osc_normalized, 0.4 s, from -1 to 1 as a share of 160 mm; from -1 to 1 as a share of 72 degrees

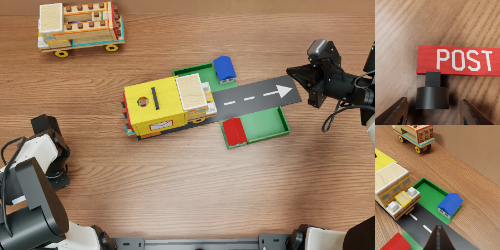R 382 -208 267, 55 71 -43, 79 -61 0, 0. L 179 428 16, -27 46 -85, 85 53 2, 47. Camera 31 40 899, 34 -1 -94, -2 -100 0

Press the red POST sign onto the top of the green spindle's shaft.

[0.000, 0.000, 0.000, 0.000, 0.000, 0.000, 1.00, -0.001, 0.002, -0.006, 0.001, 0.002, 0.001, -0.03]
